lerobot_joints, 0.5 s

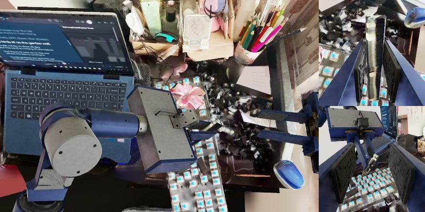R joints -78 84 107 -68 89 102 -88, 453 -146 154, 12 99 -2, 97 -13 -20, 35. L joints -106 -114 116 -91 -25 85 32, 448 -38 98, 11 -75 -65, -92 -31 21, 17. Camera 347 45 592, 30 4 -95, 3 -100 -3
{"right_j1.pos": -78.0, "right_j2.pos": 83.6, "right_j3.pos": 107.4, "right_j4.pos": -67.9, "right_j5.pos": 89.2, "right_j6.pos": 101.5, "right_j7.pos": -87.5, "right_grip.pos": 40, "left_j1.pos": -105.8, "left_j2.pos": -113.9, "left_j3.pos": 116.0, "left_j4.pos": -91.5, "left_j5.pos": -24.6, "left_j6.pos": 84.7, "left_j7.pos": 32.3, "left_grip.pos": 19}

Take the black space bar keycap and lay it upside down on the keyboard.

{"right_j1.pos": -77.7, "right_j2.pos": 82.7, "right_j3.pos": 108.0, "right_j4.pos": -67.9, "right_j5.pos": 89.8, "right_j6.pos": 102.4, "right_j7.pos": -87.1, "right_grip.pos": 47, "left_j1.pos": -107.6, "left_j2.pos": -116.1, "left_j3.pos": 123.2, "left_j4.pos": -88.0, "left_j5.pos": -12.1, "left_j6.pos": 90.0, "left_j7.pos": 22.0, "left_grip.pos": 3}
